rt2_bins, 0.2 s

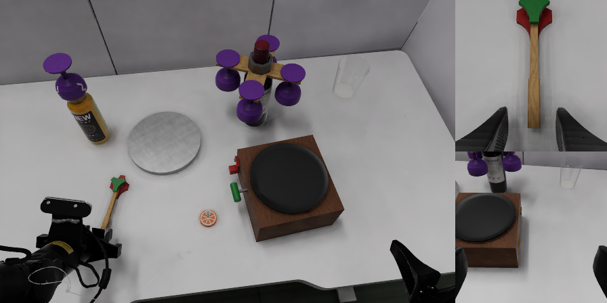R 117 -285 244, 89 14 -44, 15 -99 -1, 98. L 248 233 36, 54 -12 -84, -22 -98 0, 36. Camera 17 1 694, 51 -5 -86, -10 -99 0

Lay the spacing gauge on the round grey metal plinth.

0 128 128 128 128 128 128 0 131 128 124 128 128 128 161
